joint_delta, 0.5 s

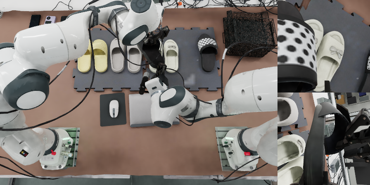R joints 44 8 31 -133 -89 112 58, 367 -67 266, 93 -4 -37, 36 -22 91, 24. L joints -36 27 -16 -91 12 138 -81, 500 -69 285, 25 -27 -93, 34 -87 35, 30. Camera -44 24 1036, 32 2 -95, 0 -100 -2

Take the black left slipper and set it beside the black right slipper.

R500497500500500500500476 L500490500495499494495499
